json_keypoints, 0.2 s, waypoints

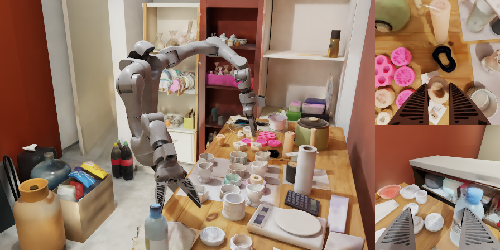R 177 -737 203, 52 -73 -44, -81 -58 0, 119. L 301 214 122, 25 0 -97, -2 -100 0, 50. Base. Camera 478 -1609 821, -28 90 -34, 95 30 0
{"right": {"points": [114.5, -649.3, 255.1, 233.8, -696.5, 202.7, 121.1, -777.3, 202.5]}, "left": {"points": [271.5, 214.4, 238.4, 300.9, 179.0, 122.3, 302.0, 248.7, 122.2]}, "base": [0.0, 0.0, 0.000]}

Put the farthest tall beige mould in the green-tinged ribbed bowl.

{"right": {"points": [114.5, -649.1, 255.1, 233.7, -696.3, 202.5, 121.0, -777.1, 202.4]}, "left": {"points": [242.1, 174.8, 237.3, 267.9, 141.1, 121.2, 276.4, 199.8, 121.2]}, "base": [-0.1, 0.1, 0.000]}
